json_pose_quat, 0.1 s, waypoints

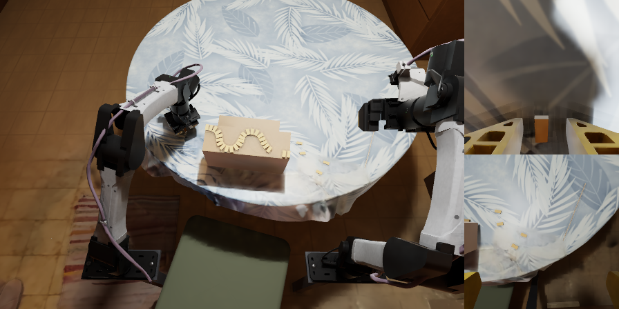R 273 -358 313, 50 -2 -87, -1 -100 2, 94. L 456 174 13, 12 8 -99, 50 -86 -1, 30. Camera -112 -23 841, 48 3 -87, 2 -100 -2
{"right": {"position": [0.273, -0.358, 0.313], "rotation": [0.011, 0.966, -0.002, 0.257], "gripper": 0.094}, "left": {"position": [0.456, 0.174, 0.013], "rotation": [0.022, -0.963, -0.260, -0.070], "gripper": 0.030}}

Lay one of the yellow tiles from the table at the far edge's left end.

{"left": {"position": [0.454, 0.175, 0.010], "rotation": [0.025, -0.963, -0.259, -0.064], "gripper": 0.003}}
